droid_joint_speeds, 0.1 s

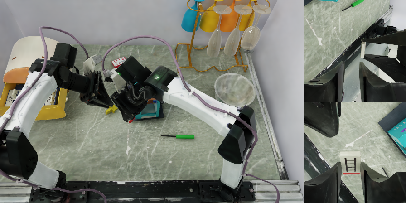R joints 54 105 104 -58 -11 3, 224 57 213, 15 51 -85, 82 -54 -18, 28. L joints -11 87 78 -62 48 -11, 255 123 236, 9 -78 -62, -20 -62 76, 22. Camera -180 3 960, 52 -4 -85, -2 -100 3

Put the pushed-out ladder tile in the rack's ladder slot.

[0.00, -0.02, -0.02, 0.00, -0.01, 0.00, 1.00, 0.04, 0.00, -0.02, 0.02, 0.02, 0.00, 0.75]
